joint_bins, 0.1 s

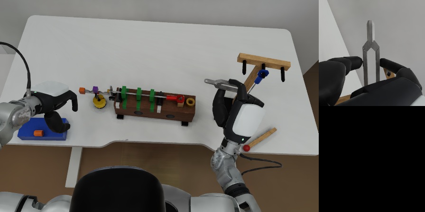R joints 13 -34 19 2 -25 0 -70, 347 -261 252, 99 15 -3, 8 -35 93, 29, tips -10 88 192, -11 134 194, -17 98 120, -37 101 116, -58 102 120. L joints -102 94 -122 -6 -15 -6 -22, 313 205 144, -7 -19 -98, 95 -30 -1, 45, tips -6 73 201, -4 133 205, 5 92 125, 26 97 121, 46 100 126. Camera -22 -13 868, 45 -7 -89, -5 -100 5

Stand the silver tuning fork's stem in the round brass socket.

125 123 131 137 120 124 124 32 128 128 128 128 128 128 128 128 128 128 128 128 128 128 128 128 128 128 128 128 128 128 125 128 128 128 128 128 128 128 128 128 128 128 128 128 128 128
